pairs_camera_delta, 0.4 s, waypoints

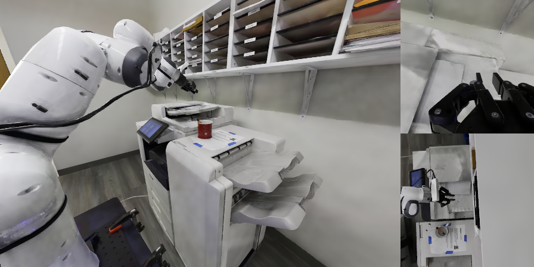R -37 -304 968, 69 36 63, 66 4 -75, 26. Camera 289, 0 -94 -33

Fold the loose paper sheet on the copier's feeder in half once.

position x=-2 y=-2 z=-1 rotation rx=+0.8 ry=-0.1 rz=+0.2 grip=+1
